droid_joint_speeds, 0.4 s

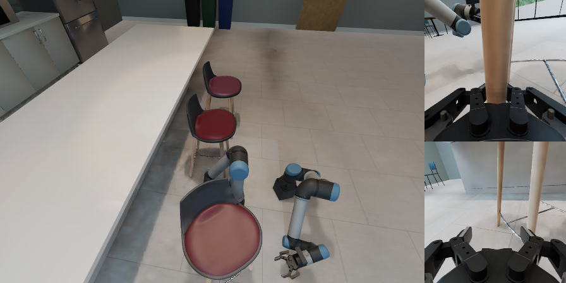R joints -30 -42 88 -197 -146 33, -619 194 342, 0 96 -28, 99 -4 -13, 85. L joints -109 -88 147 -81 -55 -159, -238 405 247, -79 -53 -31, -52 84 -13, 15. Camera -834 661 1746, 68 -17 -71, -25 -97 0

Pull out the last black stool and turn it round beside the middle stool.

[0.00, 0.00, 0.00, 0.00, 0.00, 0.00, 0.00, -0.03, -0.01, -0.03, 0.00, 0.00, 0.03, 0.82]
